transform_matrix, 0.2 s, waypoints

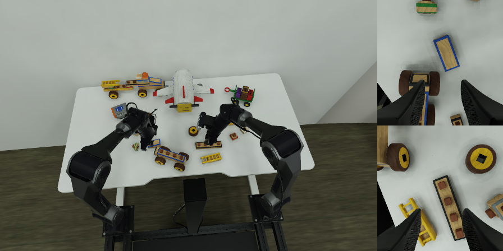R 303 -94 100, -1 31 -95, 93 -34 -13, 49. L 309 158 118, 11 -8 -99, 96 -27 12, 43. Camera -145 19 1007, 50 -3 -87, -7 -100 -1
right matrix: 0.367 0.930 -0.013 0.303 0.884 -0.345 0.315 -0.094 0.288 -0.127 -0.949 0.100; gripper: 0.049
left matrix: 0.274 0.956 0.106 0.309 0.960 -0.266 -0.082 0.158 -0.050 0.124 -0.991 0.118; gripper: 0.043

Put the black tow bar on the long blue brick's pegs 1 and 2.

right matrix: 0.182 0.983 -0.005 0.307 0.955 -0.175 0.238 -0.087 0.233 -0.049 -0.971 0.082; gripper: 0.050
left matrix: 0.277 0.953 0.126 0.313 0.960 -0.267 -0.090 0.157 -0.052 0.146 -0.988 0.123
